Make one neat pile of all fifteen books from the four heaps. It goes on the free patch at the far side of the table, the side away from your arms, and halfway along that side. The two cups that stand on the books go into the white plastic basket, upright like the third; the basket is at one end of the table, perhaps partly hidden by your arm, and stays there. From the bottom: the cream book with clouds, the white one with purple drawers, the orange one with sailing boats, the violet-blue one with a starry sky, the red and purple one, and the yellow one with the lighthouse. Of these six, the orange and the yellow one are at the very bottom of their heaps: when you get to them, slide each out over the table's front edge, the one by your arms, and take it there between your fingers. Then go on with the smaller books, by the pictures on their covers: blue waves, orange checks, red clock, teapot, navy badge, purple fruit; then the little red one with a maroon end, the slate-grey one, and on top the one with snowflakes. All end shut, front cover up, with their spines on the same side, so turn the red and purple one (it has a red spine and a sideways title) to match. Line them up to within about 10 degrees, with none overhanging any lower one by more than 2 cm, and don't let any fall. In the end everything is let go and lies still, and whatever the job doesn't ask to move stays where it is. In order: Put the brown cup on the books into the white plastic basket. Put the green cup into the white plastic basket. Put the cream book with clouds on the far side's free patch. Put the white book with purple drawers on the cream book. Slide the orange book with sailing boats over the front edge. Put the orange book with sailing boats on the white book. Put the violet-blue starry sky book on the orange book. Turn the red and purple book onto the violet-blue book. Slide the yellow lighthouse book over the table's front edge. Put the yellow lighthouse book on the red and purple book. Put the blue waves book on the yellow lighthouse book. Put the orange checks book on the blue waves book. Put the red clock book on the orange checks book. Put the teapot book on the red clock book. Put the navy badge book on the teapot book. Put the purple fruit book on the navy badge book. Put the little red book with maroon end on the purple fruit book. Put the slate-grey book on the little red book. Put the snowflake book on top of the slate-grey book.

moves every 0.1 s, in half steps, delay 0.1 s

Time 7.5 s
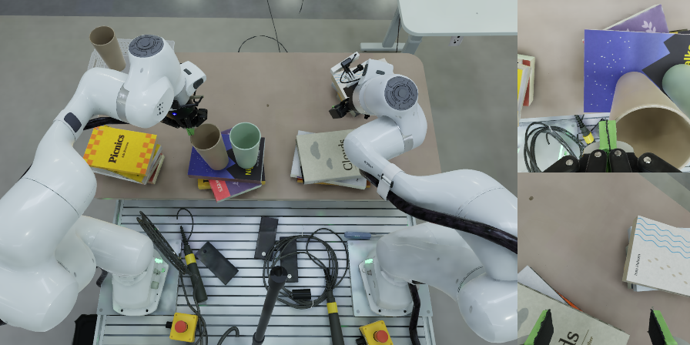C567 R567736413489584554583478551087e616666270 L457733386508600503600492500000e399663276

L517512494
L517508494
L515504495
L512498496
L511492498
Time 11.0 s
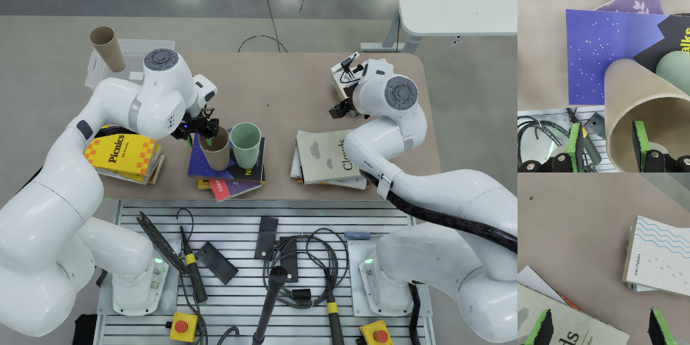C567 R567736413489584554583478551087e616666270 L462739380508600500600492501047e398664275

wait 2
L502500501500500500460
L502500501500500500460
L501502503500500500460
L499502502500500500466
L500500500500500500476
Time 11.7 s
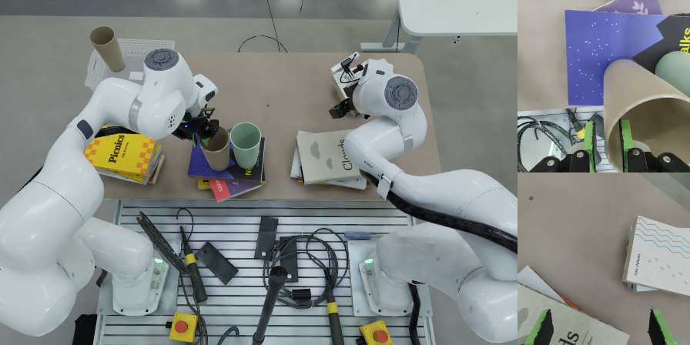C567 R567736413489584554583478551087e616666270 L462739380508600500600492500014e399664275

L498498499500500500486
L498498499500500500492
L498498499500500500492
L498500499500500500492
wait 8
L502488501
L502476501
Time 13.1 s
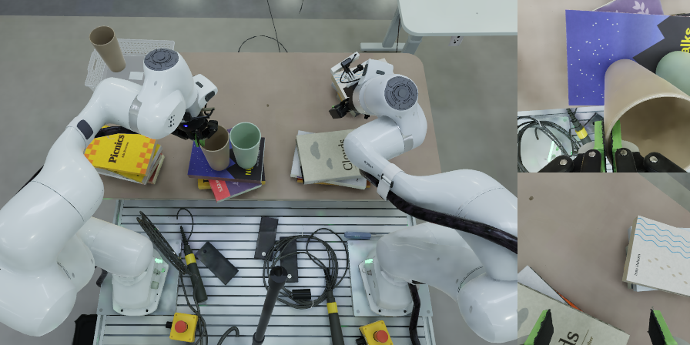C567 R567736413489584554583478551087e616666270 L462739380508600500600492500008e399664276

L494454510
L485444522
L473460543
L467488556
L465506563
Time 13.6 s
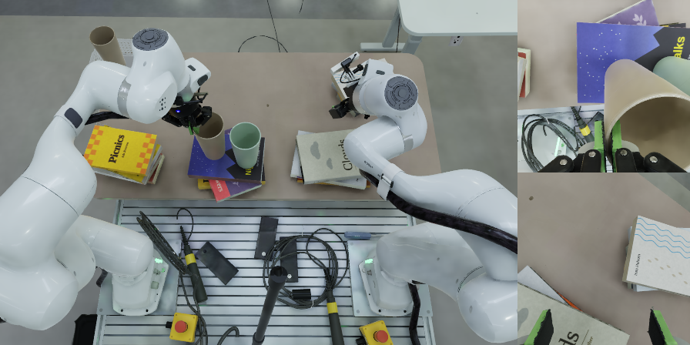C567 R567736413489584554583478551087e616666270 L457729387508600500600492501008e400662279

L466500564
L466496560
L465498562
L465500562
L467500562
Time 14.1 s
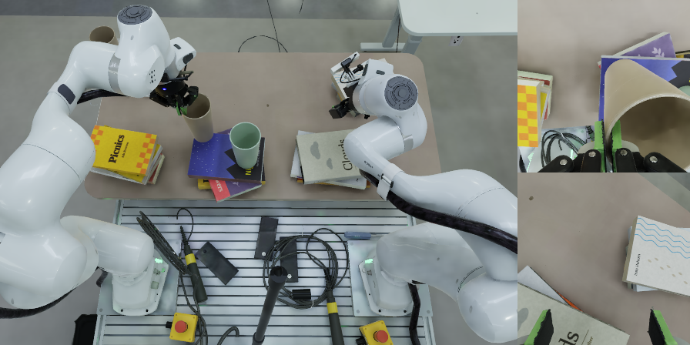C567 R567736413489584554583478551087e616666270 L448730403508600500600492501008e402659290

L467500562
L467500562
L465498562
L465498562
L465500562
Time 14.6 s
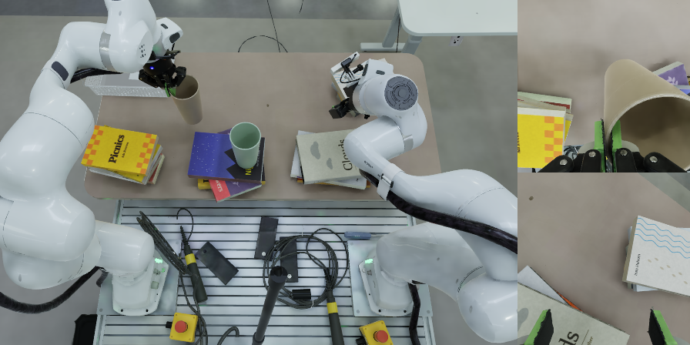C567 R567736413489584554583478551087e616666270 L438729419508600500600492501008e404657302

L465500562
L465500562
L465498562
L466500560
L468500560
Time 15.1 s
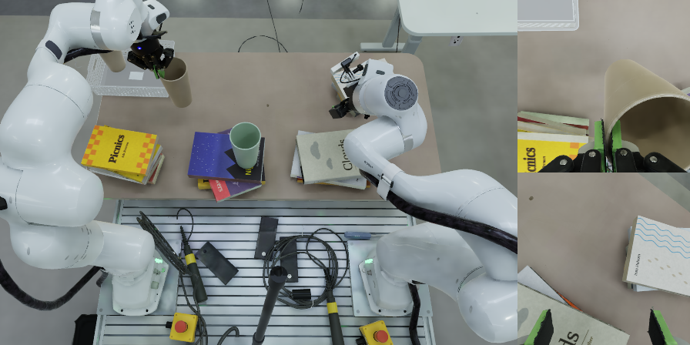C567 R567736413489584554583478551087e616666270 L429730434508600500600492501008e405657316

L466500560
L465500562
L465500562
L467500562
L467498562
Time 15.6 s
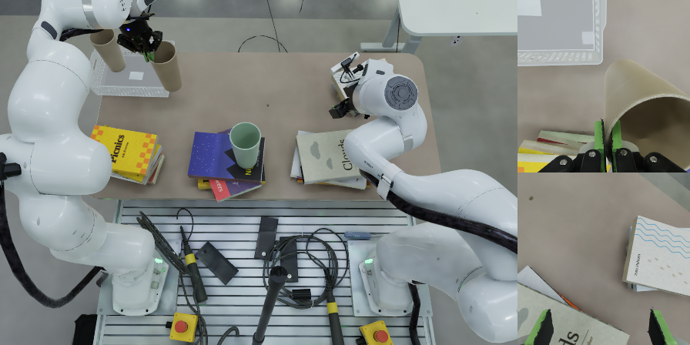C567 R567736413489584554583478551087e616666270 L420730450508600500600492501008e406660330

L465498562
L466500560
L468500560
L470500561
L467498562
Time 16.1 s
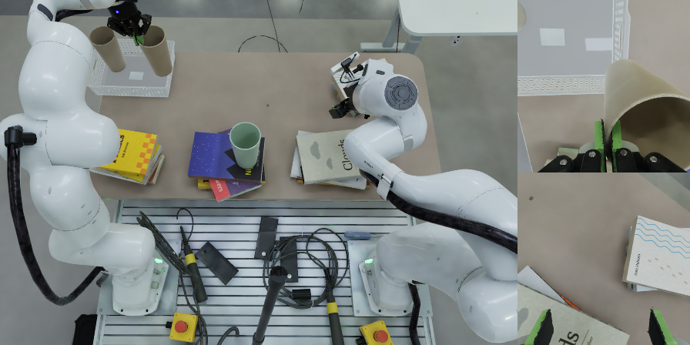C567 R567736413489584554583478551087e616666270 L410730465508600500600492500008e405667346

L467500562
L467500562
L468508560
L469514559
L478536545
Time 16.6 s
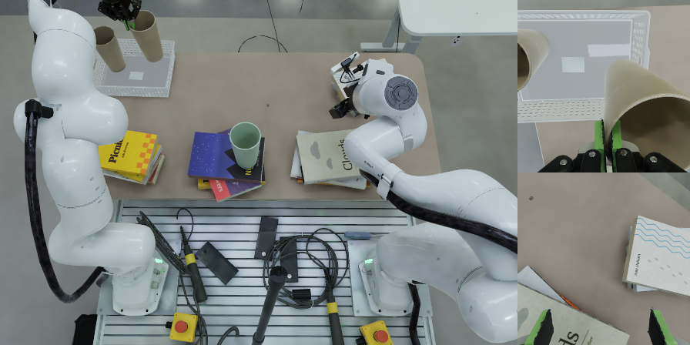C567 R567736413489584554583478551087e616666270 L401731481508600500600492501008e403677361

L485554533
L497568514
L500566506
L503540499
L503532499
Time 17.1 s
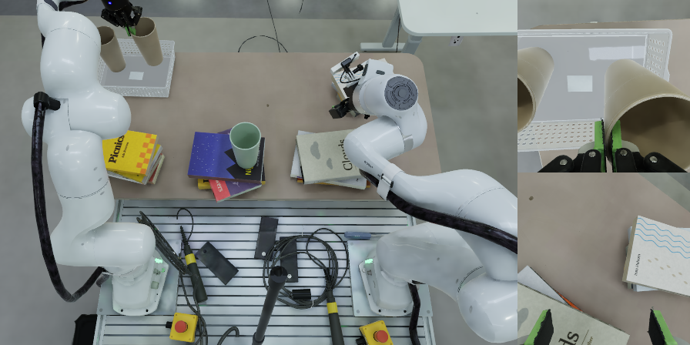C567 R567736413489584554583478551087e616666270 L398746485508600500600492500008e402682366

L503532499
L504544501
L503534503
L504522501
L502518501
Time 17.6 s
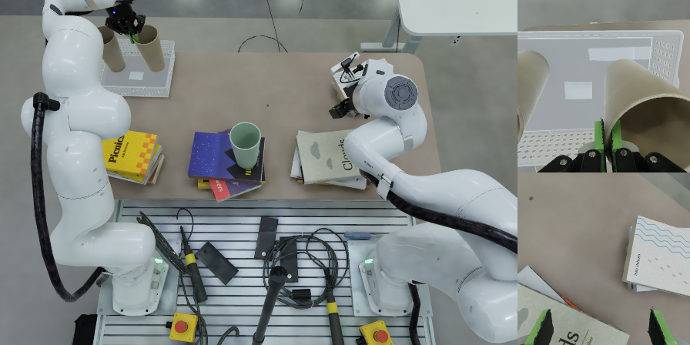C567 R567736413489584554583478551087e616666270 L399753485508600500600492500008e403681366

L502520501
L504518501
L504516501
L504516501
L504516501
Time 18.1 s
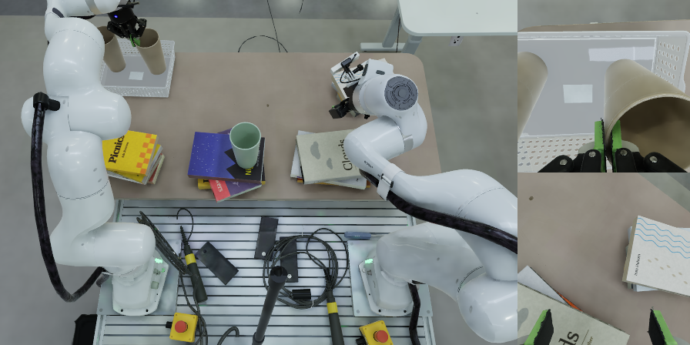C567 R567736413489584554583478551087e616666270 L398757485508600500600492500008e403681366

L504512501
L504506501
hold
hold
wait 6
L500500500500500500532
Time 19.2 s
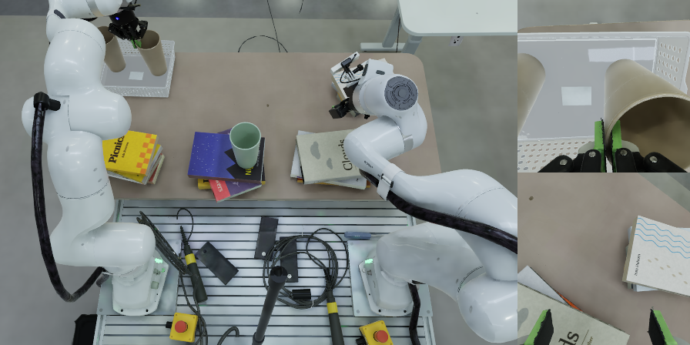C567 R567736413489584554583478551087e616666270 L399758485508600500600492500008e403681366

L499500502500500500532
L500500500500500500532
L500500500500500500528
L499502497500500500518
L498500499500500500509
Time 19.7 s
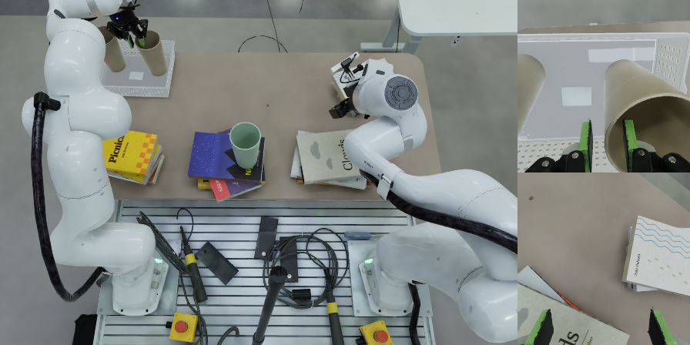C567 R567736413489584554583478551087e616666270 L399758485508600500600492500039e403681366

L500500500
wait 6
L500486500
L500470500
L505440491
L508424486
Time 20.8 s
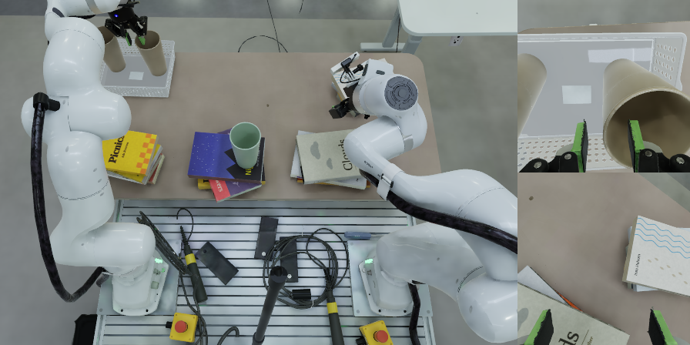C567 R567736413489584554583478551087e616666270 L399754485508600500600492500039e403680365

L523440468499500502508
L534466457499500502508
L544488448499500502506
L537488448
L536486447
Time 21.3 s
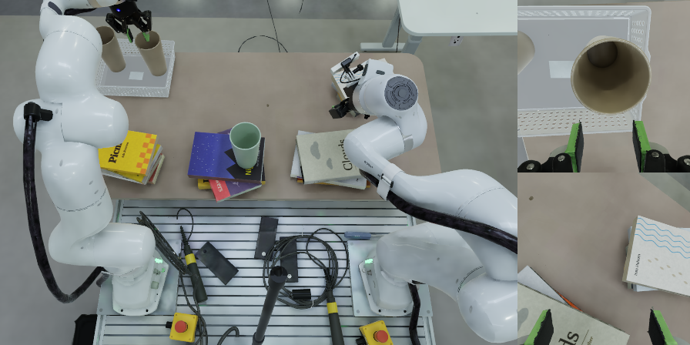C567 R567736413489584554583478551087e616666270 L408742474508600500600492500048e405672355

L539488449
L541488449
L539488449
L537486450
L537486450
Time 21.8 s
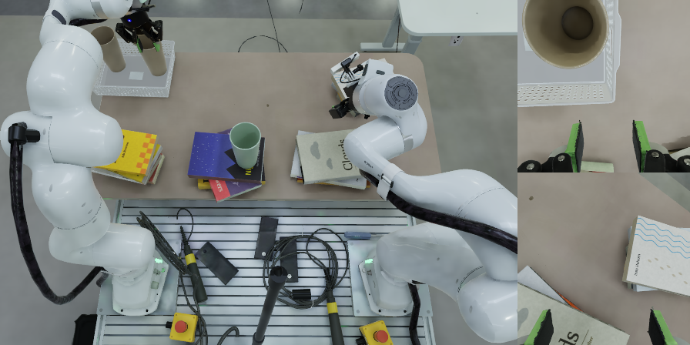C567 R567736413489584554583478551087e616666270 L419738460508600500600492500048e407664341

L539488449
L539488449
L539488451
L539488451
L539490449
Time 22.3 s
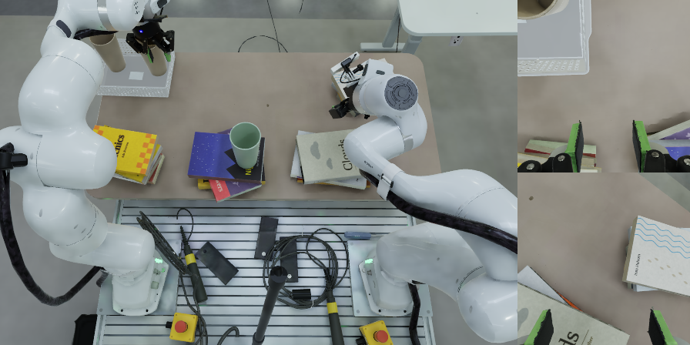C567 R567736413489584554583478551087e616666270 L430734447508600500600492500048e407660329

L539488449
L539488451
L539490451
L539492449
L539490449
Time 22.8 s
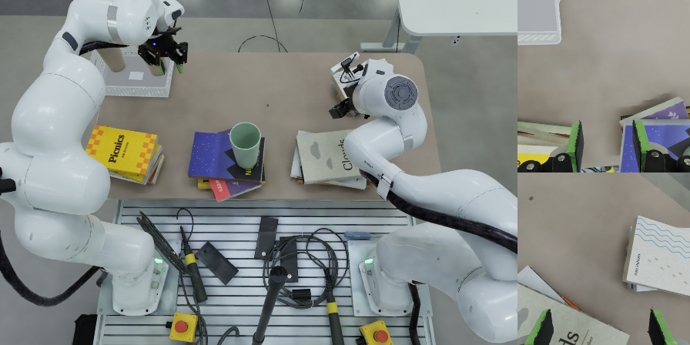C567 R567736413489584554583478551087e616666270 L441731434507600500600493500048e407658318

L541488449
L541490449
L542492448
L542492448
L542492448
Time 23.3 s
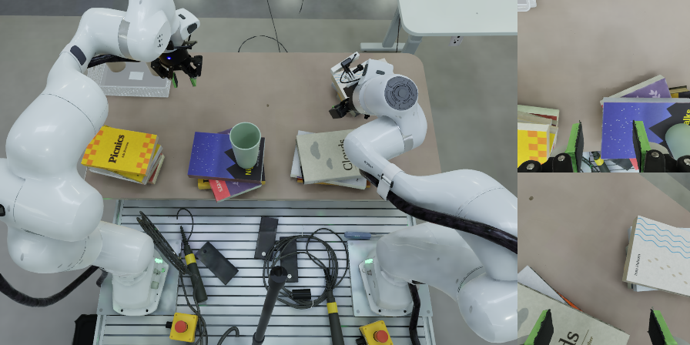C567 R567736413489584554583478551087e616666270 L452729420507600500600493500048e406657308

L541492449
L541492449
L540492447
L542492448
L542492448
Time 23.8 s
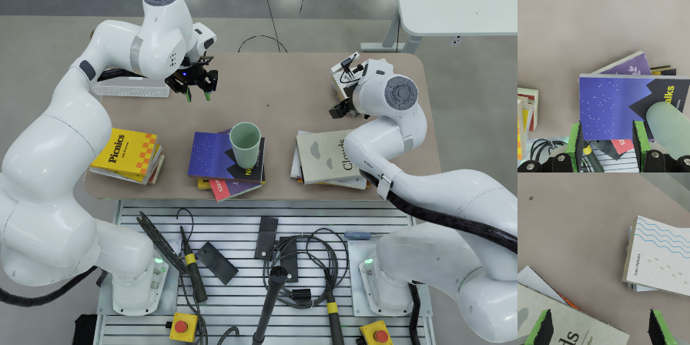C567 R567736413489584554583478551087e616666270 L462727408507600500600493500048e405657300

L541494449
L542494448
L542494448
L539492449
L522496470
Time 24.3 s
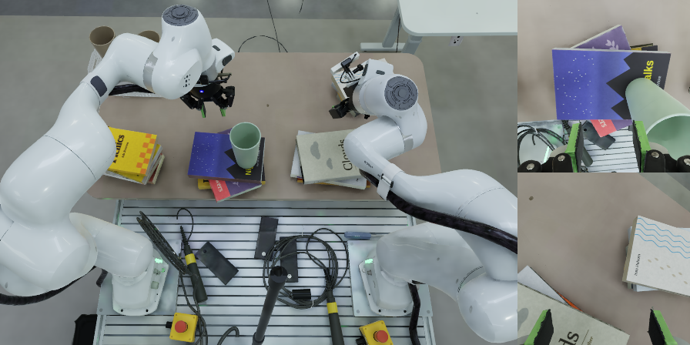C567 R567736413489584554583478551087e616666270 L475725393507600500600493500048e404658293

L518496475
L520498476
L527496470
L518494477
L510496485
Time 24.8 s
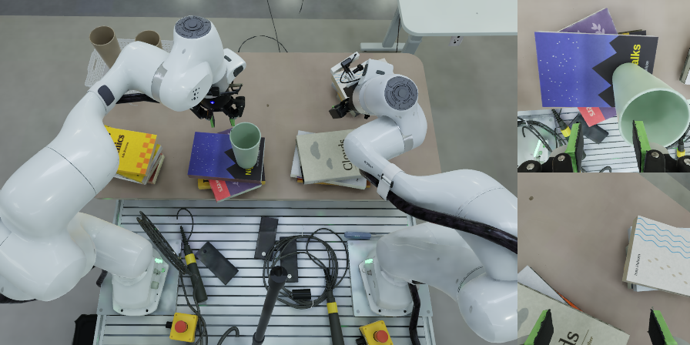C567 R567736413489584554583478551087e616666270 L479724387507600501600493500048e403659290

L510498487
L512498485
L511496487
L509496488
L509496488
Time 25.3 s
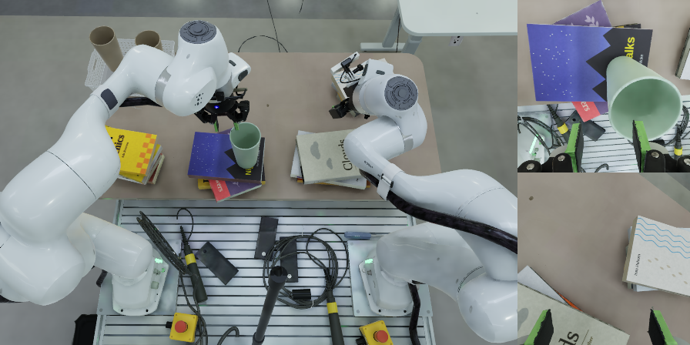C567 R567736413489584554583478551087e616666270 L482724383507600500600493500048e403659289

L510496487
L505498491
hold
hold
hold
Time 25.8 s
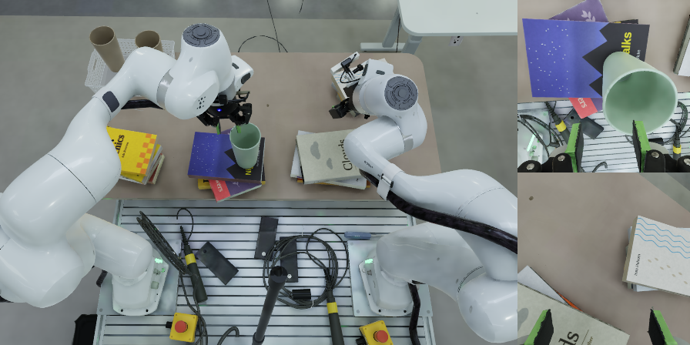C567 R567736413489584554583478551087e616666270 L483724382507600500600493500048e403659288

hold
L501512503
L501524503
L503542503
L504542501
L504538501
L503524503
